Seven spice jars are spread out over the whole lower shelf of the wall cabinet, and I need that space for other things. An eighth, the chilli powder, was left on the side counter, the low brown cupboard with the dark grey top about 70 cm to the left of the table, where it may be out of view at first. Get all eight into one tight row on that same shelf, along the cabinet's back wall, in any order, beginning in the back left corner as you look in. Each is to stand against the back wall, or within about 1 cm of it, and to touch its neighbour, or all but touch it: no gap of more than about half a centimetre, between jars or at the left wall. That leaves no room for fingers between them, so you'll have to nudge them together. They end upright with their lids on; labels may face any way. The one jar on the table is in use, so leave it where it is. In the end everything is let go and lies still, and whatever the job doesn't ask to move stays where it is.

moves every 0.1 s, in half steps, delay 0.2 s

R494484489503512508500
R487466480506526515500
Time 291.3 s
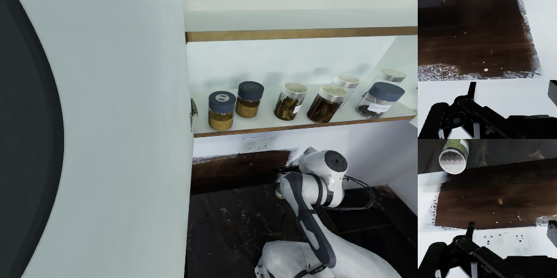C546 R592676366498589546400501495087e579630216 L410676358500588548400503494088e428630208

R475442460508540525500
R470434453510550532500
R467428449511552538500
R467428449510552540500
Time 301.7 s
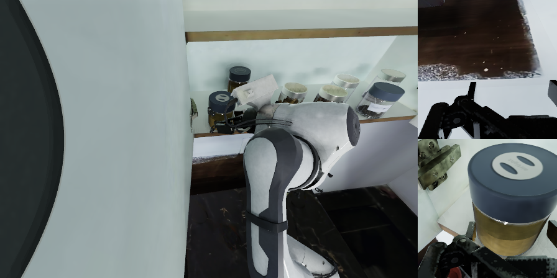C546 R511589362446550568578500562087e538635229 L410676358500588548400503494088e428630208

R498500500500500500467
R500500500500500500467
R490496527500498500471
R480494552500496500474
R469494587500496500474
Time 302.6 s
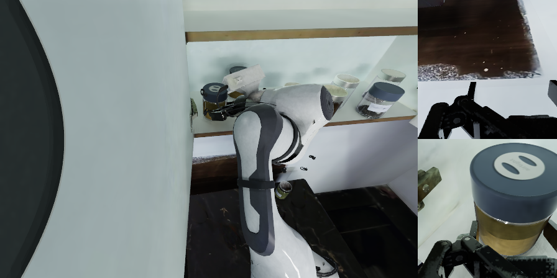C546 R504589379443551565576500566080e539626239 L410676358500588548400503494088e428630208

R464494598500494500490
R467494586
R472492571500496500490
R478496543
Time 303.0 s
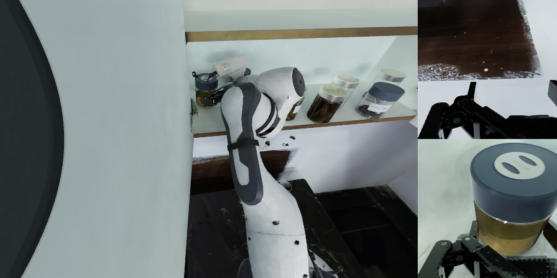C546 R497589398440550563573500569080e541618254 L410676358500588548400503494088e428630208

R478498527
R481498518
R479500517
R490500513
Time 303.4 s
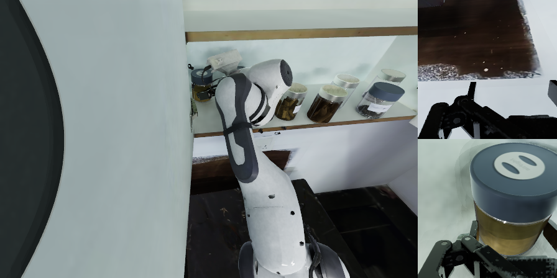C546 R492589406439550562571500570080e542615263 L410676358500588548400503494088e428630208

R499500508
hold
hold
hold
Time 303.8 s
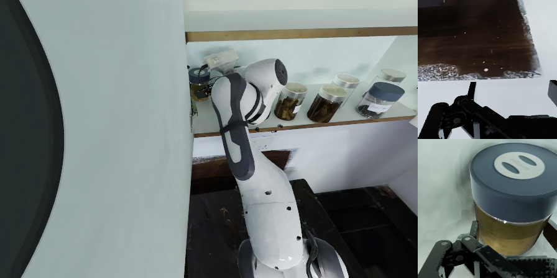C546 R491589408439550562572500570080e542615264 L410676358500588548400503494088e428630208

R500500500500502500514
R500500500500502500507
R500500500502500500507
hold
R519496481
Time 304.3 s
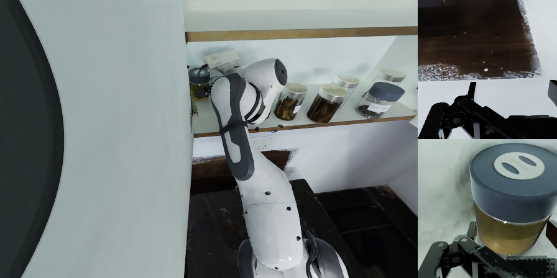C546 R491589408440550562572500570086e542615264 L410676358500588548400503494088e428630208

R536488461
R559486438500508500500
R571490431500516500500
R584496421500528500500
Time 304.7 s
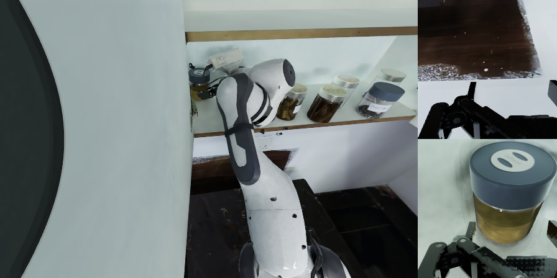C546 R496587404440549563572500569087e542616260 L410676358500588548400503494088e428630208

R589496414500534502500
R594498408502536500500
R592498410502536500500
R593498412502536502500
